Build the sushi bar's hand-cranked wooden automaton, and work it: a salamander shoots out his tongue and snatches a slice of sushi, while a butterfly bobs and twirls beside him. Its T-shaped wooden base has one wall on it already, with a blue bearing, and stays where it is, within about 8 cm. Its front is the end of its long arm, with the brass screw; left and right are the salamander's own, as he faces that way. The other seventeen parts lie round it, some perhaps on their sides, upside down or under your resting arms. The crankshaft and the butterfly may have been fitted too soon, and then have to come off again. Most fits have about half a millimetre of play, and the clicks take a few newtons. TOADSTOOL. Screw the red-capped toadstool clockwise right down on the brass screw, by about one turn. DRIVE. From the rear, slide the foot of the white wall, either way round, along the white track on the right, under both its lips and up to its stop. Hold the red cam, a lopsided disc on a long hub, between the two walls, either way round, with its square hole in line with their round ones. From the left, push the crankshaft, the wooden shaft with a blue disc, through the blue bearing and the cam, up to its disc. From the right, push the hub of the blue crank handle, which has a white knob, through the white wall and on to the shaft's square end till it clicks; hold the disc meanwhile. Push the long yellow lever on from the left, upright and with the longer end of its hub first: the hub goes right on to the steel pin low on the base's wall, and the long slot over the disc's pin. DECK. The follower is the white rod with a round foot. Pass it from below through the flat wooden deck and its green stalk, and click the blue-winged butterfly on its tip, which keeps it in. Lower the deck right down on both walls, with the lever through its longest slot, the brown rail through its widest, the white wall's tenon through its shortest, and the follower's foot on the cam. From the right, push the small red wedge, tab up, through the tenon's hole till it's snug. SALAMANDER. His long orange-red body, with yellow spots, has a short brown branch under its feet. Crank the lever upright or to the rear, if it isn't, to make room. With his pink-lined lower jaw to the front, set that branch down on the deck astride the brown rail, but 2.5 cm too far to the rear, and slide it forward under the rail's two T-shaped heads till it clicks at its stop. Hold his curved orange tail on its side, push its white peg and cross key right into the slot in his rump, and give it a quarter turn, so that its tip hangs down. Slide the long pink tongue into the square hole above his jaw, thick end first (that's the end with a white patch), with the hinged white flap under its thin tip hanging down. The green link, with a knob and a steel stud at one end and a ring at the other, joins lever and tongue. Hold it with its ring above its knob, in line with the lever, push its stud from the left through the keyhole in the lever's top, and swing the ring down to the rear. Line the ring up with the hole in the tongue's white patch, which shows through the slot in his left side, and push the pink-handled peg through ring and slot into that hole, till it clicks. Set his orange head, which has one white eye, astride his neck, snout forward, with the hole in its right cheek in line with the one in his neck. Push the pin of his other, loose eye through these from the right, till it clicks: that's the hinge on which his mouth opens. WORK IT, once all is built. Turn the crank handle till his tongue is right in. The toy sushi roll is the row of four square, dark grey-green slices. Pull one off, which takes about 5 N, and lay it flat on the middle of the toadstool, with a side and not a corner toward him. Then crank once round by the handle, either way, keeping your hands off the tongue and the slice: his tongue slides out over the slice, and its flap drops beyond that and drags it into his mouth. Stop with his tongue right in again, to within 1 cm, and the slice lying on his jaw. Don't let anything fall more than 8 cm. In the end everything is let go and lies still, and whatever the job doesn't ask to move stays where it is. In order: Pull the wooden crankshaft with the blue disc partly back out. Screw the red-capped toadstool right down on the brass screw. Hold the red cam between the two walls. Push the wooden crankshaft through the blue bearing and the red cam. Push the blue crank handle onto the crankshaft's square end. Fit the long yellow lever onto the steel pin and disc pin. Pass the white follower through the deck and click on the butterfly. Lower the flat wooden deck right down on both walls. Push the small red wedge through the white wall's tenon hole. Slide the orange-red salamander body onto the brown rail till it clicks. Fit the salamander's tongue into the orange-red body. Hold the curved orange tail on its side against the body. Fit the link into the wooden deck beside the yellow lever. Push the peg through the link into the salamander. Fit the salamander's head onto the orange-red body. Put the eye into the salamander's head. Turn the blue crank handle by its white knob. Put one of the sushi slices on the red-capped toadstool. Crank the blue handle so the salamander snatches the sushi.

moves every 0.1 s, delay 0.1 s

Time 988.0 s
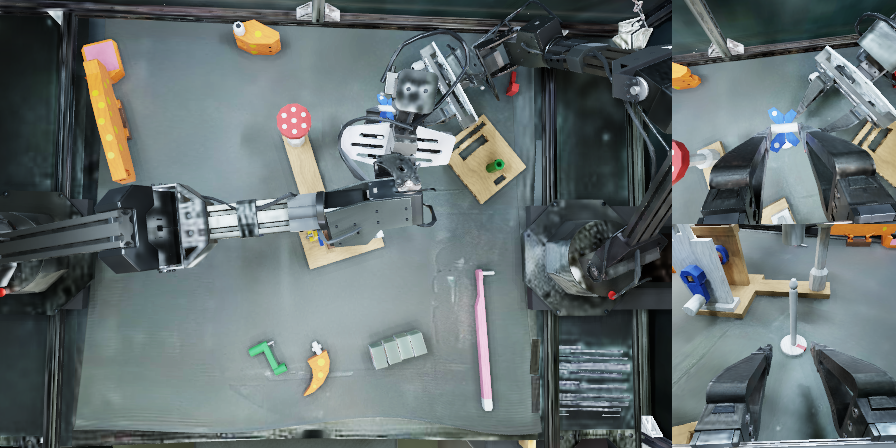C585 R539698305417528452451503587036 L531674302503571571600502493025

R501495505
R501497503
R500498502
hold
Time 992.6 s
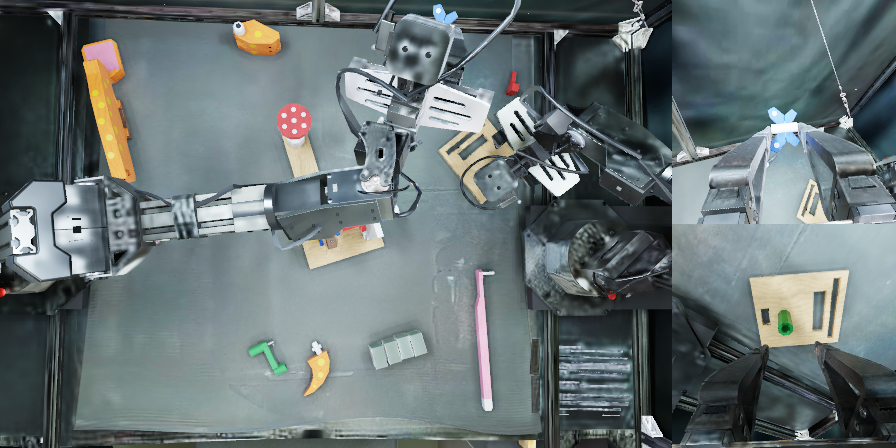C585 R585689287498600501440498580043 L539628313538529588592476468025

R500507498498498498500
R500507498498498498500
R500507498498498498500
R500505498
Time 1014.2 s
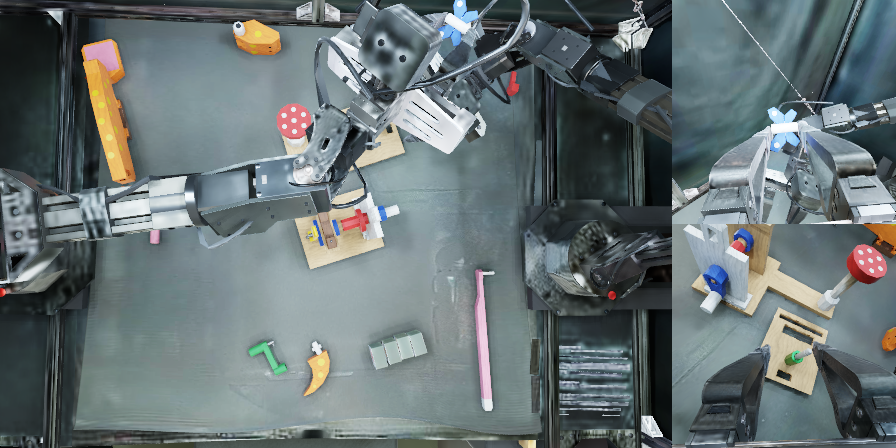C585 R536681297431562463438475575040 L539617307563522574577484439024

R505511506490510501500 L501542505493497509490
R505512507489512501500 L499544505493498511490
R506513508488513501500 L498552505492497513490
R506512507489511501500 L498541505494498509490
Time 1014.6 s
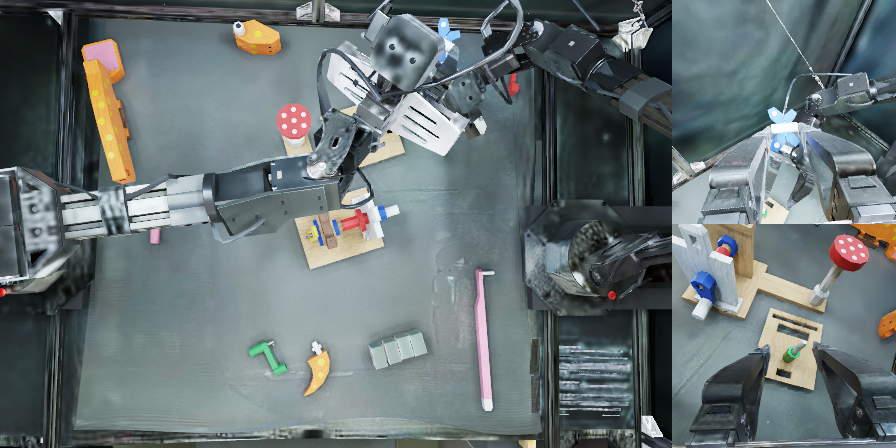C585 R536682300425558467447480582040 L539629307559534573580486442024

R506514507489510501500 L498541503494498509490
R507516508488511501500 L497546502492498511490
R508517509487513500500 L495552500491498513490
R507515506489510500500 L496542502493499510490
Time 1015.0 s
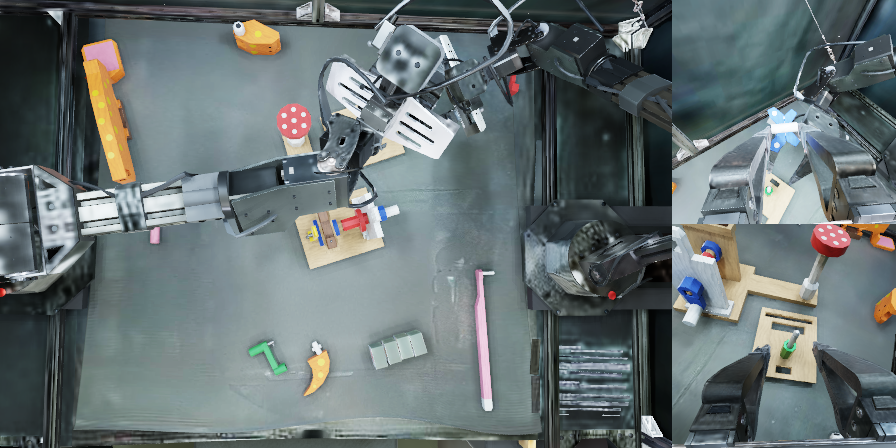C585 R537684303421553470457486589040 L537642307553547571583490445024

R508520505489509499500 L495541501493499510490
R509526505488509498500 L493545499492499511490
R511529505487509498500 L491551498491498513490
R510524503489507498500 L494540499493498510490
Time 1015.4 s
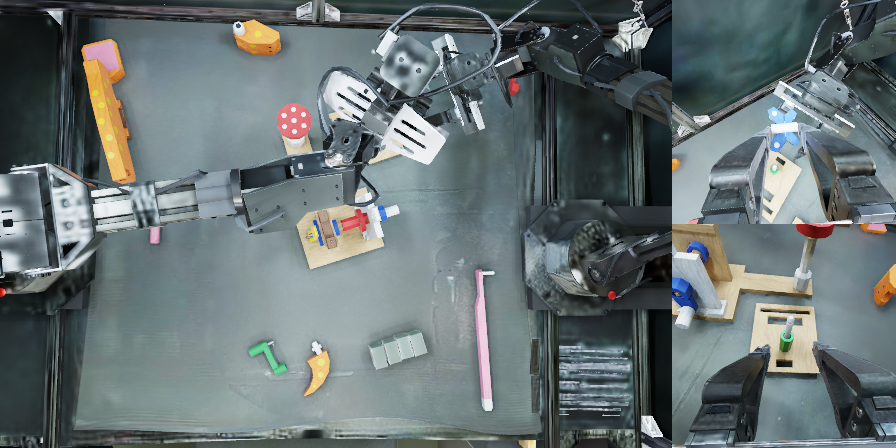C585 R539689305419551472464494593040 L535654305546558567584494447024

R507517501492505498500 L494539498494499509490
R505511498494503499500 L493536498494500509490
R504510497495503499500 L492537498493500509490
R504510497495502499500 L493533499494499508490
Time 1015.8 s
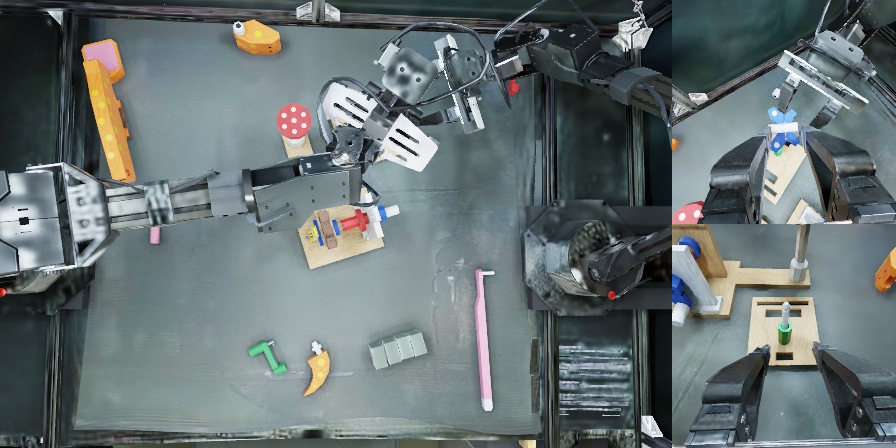C585 R540690306418551473466497594040 L533664303540567562585498447024

R505510497495502499500 L494528499495499507490
R504509497495502499500 L496524501497499505490
R503506499497502499500 L497521501498500504490
R502504498 L497519502499500503490
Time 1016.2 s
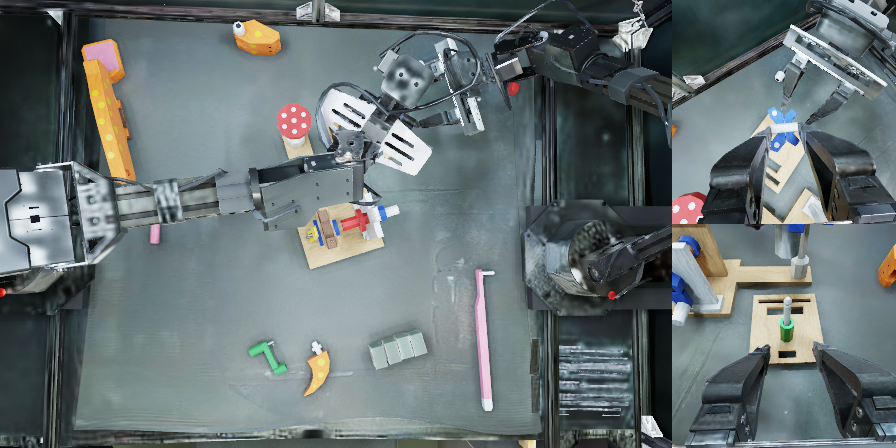C585 R541692306418551472468500595040 L532670302537572559585499448024

R501502499 L498518502
L498518503
L498518503499500502490
L498517503
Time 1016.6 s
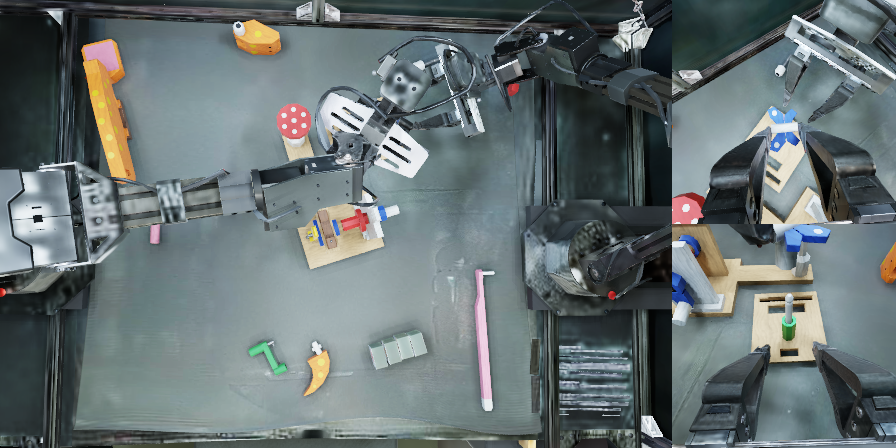C585 R541693305419551472468501595040 L531673302536573558585500447024

L498513503
L498511503
L498510503
L499510502
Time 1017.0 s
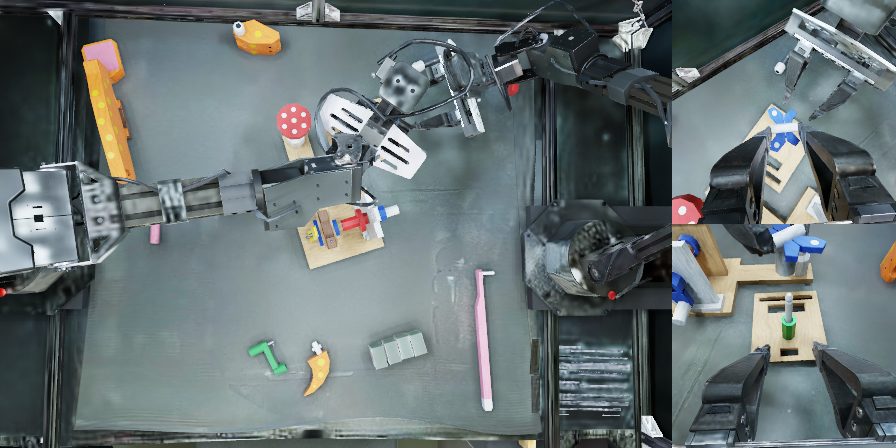C585 R541693305419551472468501595040 L531675302536573558585500447024

L499509503
L499509503
L499507503
L499505503
L499502501
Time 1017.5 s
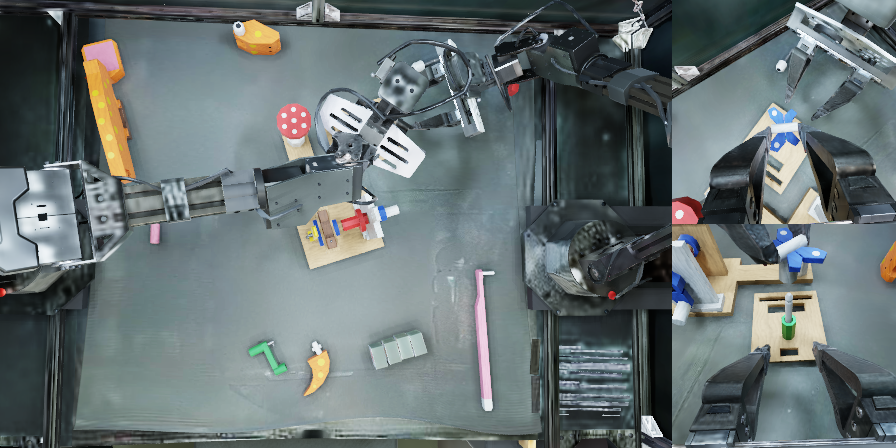C585 R541693305419551472468501595040 L531677303535574558585501448024

hold
hold
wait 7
L501501499501500500490
L500502499502500500490
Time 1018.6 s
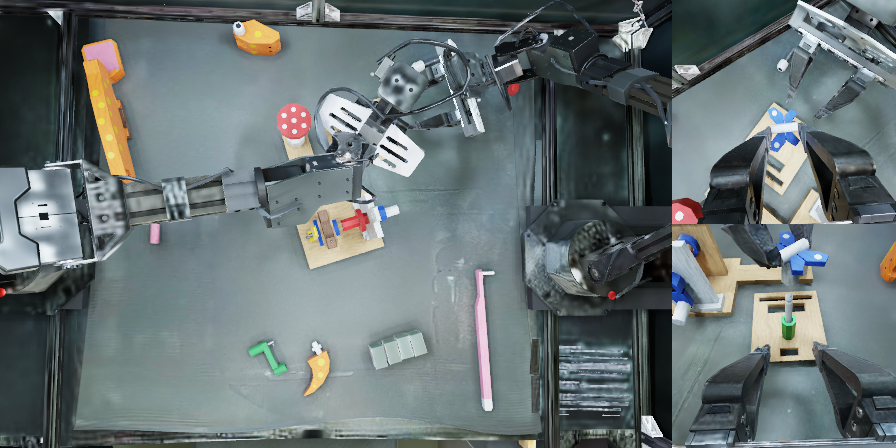C585 R541693305419551472468501595040 L531677303535573558585501448024

L500506498503500500490
L500507497503500500490
L502507495
L502507495
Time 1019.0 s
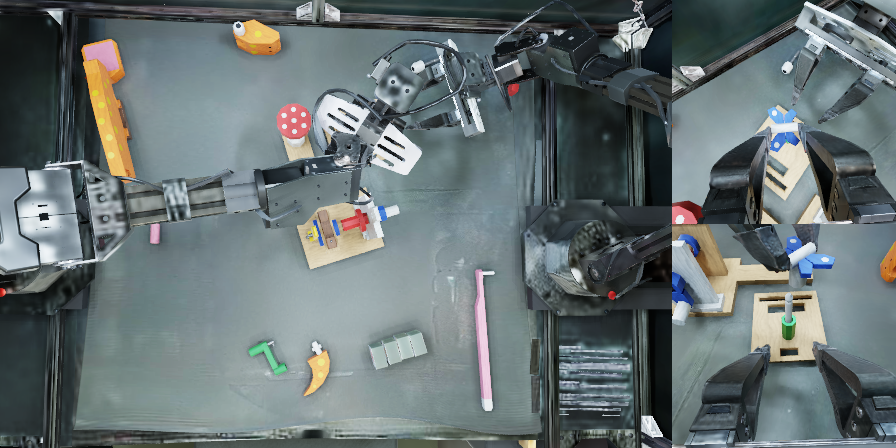C585 R541693305419551472468501595040 L530678304534571561586502449024

L502507495
L502508495
L502507495
L502506496
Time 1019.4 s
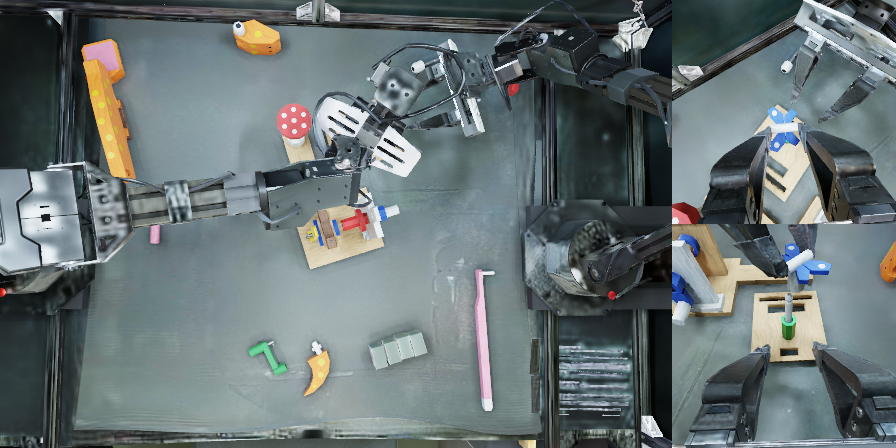C585 R541693305419551472468501595040 L530680304534571561586502449024

L502504496
L501503496
L502504495
L501503496
L501502496
L501502497
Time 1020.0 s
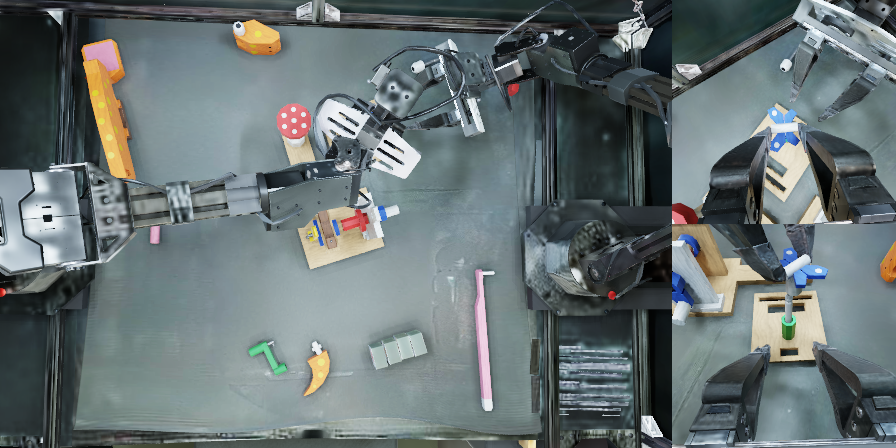C585 R541693305419551472468501595040 L530680303535571561586502448024

hold
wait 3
L500500500
L501502498
L501503498
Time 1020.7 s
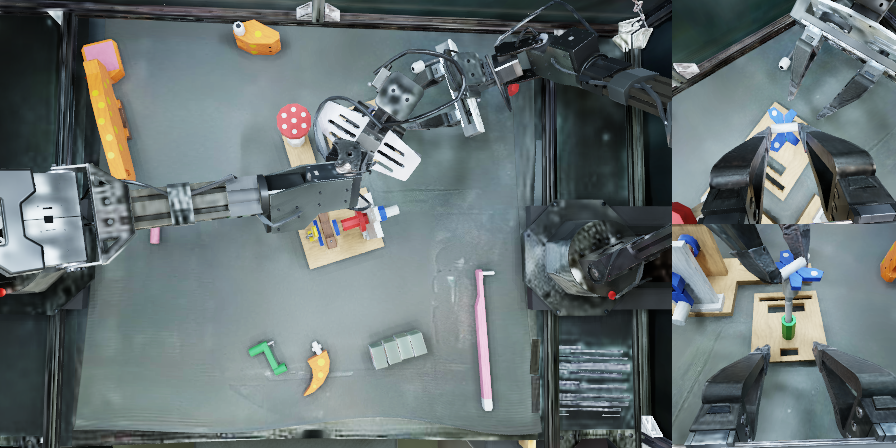C585 R541693305419551472468501595040 L530681303535571561586503448024

L501504498
L501503498
L500503499
L500503499
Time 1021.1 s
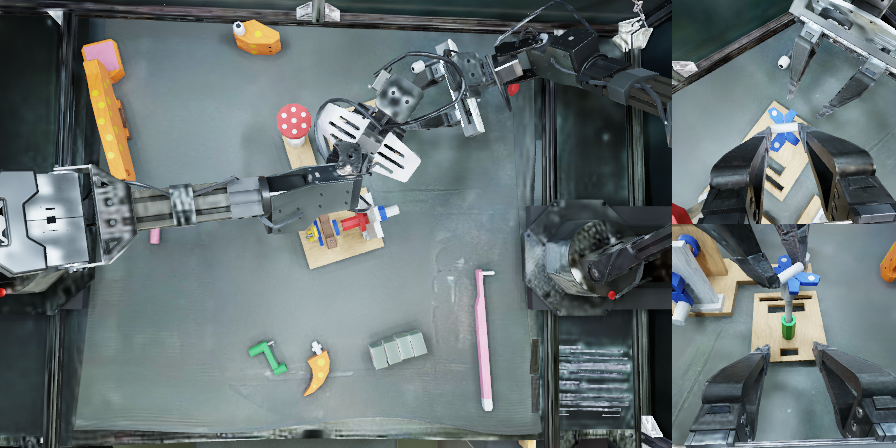C585 R541693305419551472468501595040 L531682302535571561586502448024

L500503499
L500502500
L500503500
L500502499
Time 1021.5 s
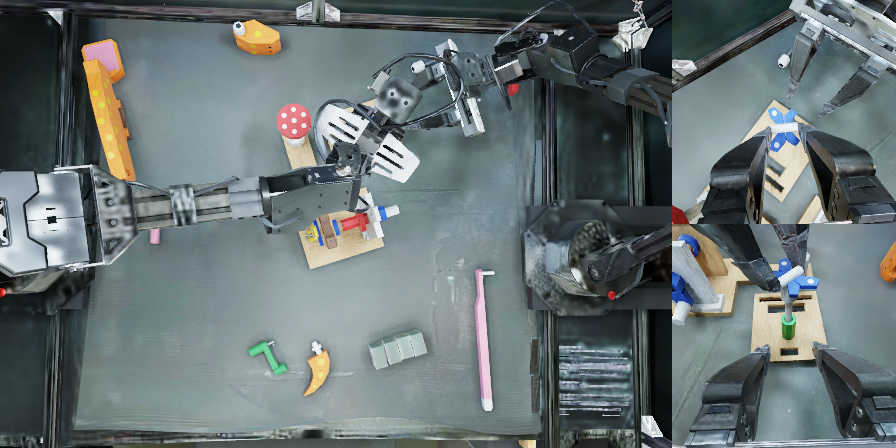C585 R541693305419551472468501595040 L531683302535571561586502448024

hold
hold
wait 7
L500503499
L499506498
